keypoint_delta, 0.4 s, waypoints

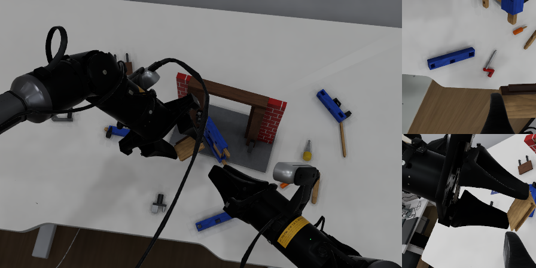R 35 642 208, -66 25 70, 58 77 27, 22. L -29 674 274, 53 84 -10, 81 -47 36, 46. Camera 886, 0 92 40, 100 0 0

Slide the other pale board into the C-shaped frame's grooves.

R499500501496494499501501502 L518469472512481484533487527
